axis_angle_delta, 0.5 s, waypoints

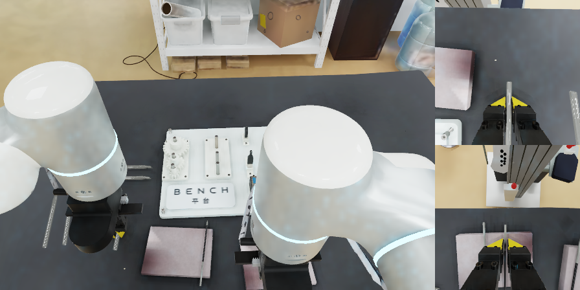R 369 -68 23, 0 0 -100, -3 100 0, 6. L 463 231 13, 0 0 -100, -2 100 0, 8. Camera 182 24 592, 66 0 -75, -1 -100 -1

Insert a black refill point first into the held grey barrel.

right position: 0.1 -0.1 1.4; rotation: -0.25 0.22 -0.94 2.0; gripper: 0.0
left position: 0.1 0.0 1.3; rotation: -0.01 0.01 1.00 1.3; gripper: 0.0
